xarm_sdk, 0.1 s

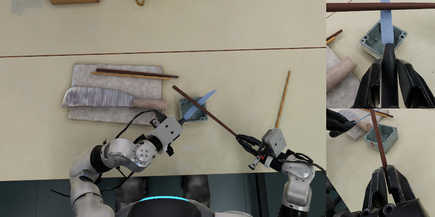R 198 -213 91, 54 71 -45, 79 -61 -2, 6. L 236 -38 90, 52 -59 -62, -76 -65 -2, 20. Camera 148 4 850, 18 0 -98, -1 -100 0
right.set_servo_cartesian([197.6, -213.3, 91.4, -177.6, -63.2, 49.9])
right.set_gripper_position(64)
left.set_servo_cartesian([235.7, -37.8, 89.9, -178.1, -51.7, -51.1])
left.set_gripper_position(208)

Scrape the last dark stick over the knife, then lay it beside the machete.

right.set_servo_cartesian([173.1, -245.6, 83.6, -179.1, -62.3, 51.3])
right.set_gripper_position(28)
left.set_gripper_position(0)
